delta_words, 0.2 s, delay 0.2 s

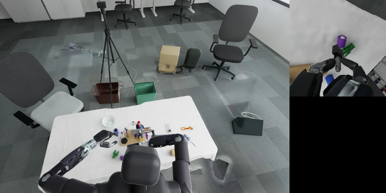R -128 1101 341, -59 80 11, -73 -47 -50, 11, tips 17 23 127, 21 66 145, 6 38 86, -11 34 83, -29 33 81. L -201 948 396, 75 62 25, 19 -56 81, 27, tips -34 10 128, -33 69 145, -11 34 84, 6 36 82, 22 39 80. Camera 1186, 0 78 63, 100 0 0

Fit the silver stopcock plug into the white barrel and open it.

R right 22 up 25 tipnear 23 cw 13 tipleft 19 close 11t500499500i500501500 L right 79 up 4 away 3 tipaway 2 cw 26 tipleft 12 open 7t500500500i500500500
